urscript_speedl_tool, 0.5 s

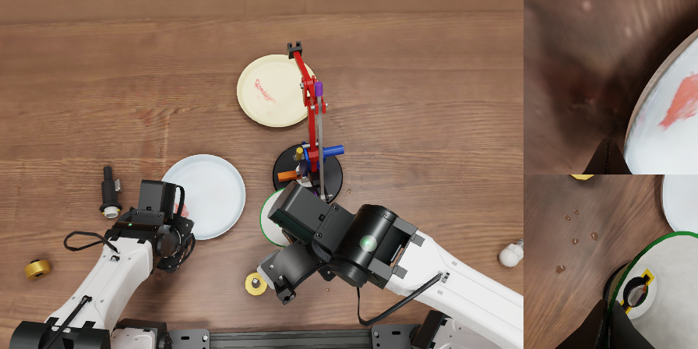R 60 724 135, -19 96 22, -62 -29 73, 4. L -177 897 168, 9 98 20, 38 -21 90, 0. Camera 917, -1 95 32, 100 1 0

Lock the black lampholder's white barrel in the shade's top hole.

speedl(in_tool([0.000, 0.000, 0.000, 0.00, 0.00, 0.00]), a=5) # right
rq_move(255) # right
speedl(in_tool([-0.003, -0.025, -0.057, 0.02, 0.00, -0.02]), a=5) # left
rq_move(255) # left
